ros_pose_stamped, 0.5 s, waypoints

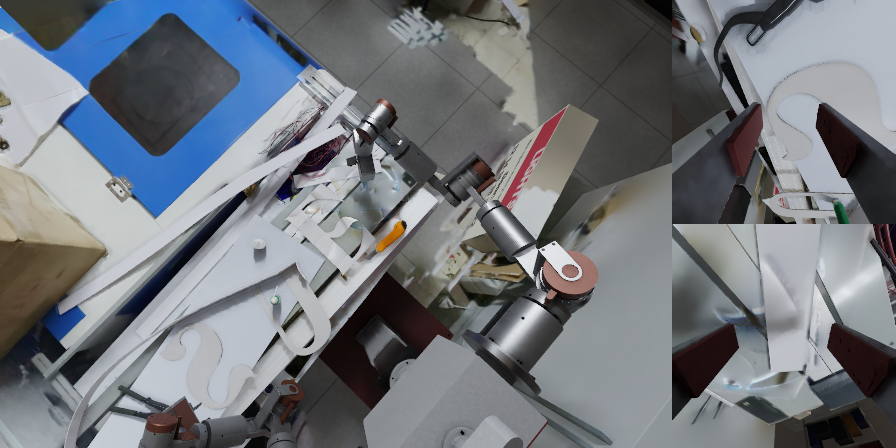R 576 -414 53, -2 -3 -100, 81 -59 0, 73. L 385 518 104, 0 0 -100, 98 -21 0, 44. Camera 365 -59 1271, 11 -11 -99, -72 -69 0
right_pose: {position: {x: 0.5760, y: -0.4139, z: 0.0526}, orientation: {x: 0.891, y: 0.453, z: -0.014, w: 0.008}}
right_gripper: {position: 0.0733}
left_pose: {position: {x: 0.3850, y: 0.5176, z: 0.1036}, orientation: {x: 0.779, y: 0.627, z: -0.001, w: 0.001}}
left_gripper: {position: 0.0439}

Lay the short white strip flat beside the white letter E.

right_pose: {position: {x: 0.5830, y: -0.4172, z: 0.0121}, orientation: {x: 0.888, y: 0.460, z: -0.011, w: 0.006}}
right_gripper: {position: 0.0723}
left_pose: {position: {x: 0.3850, y: 0.5177, z: 0.1036}, orientation: {x: 0.779, y: 0.627, z: -0.001, w: 0.001}}
left_gripper: {position: 0.0445}
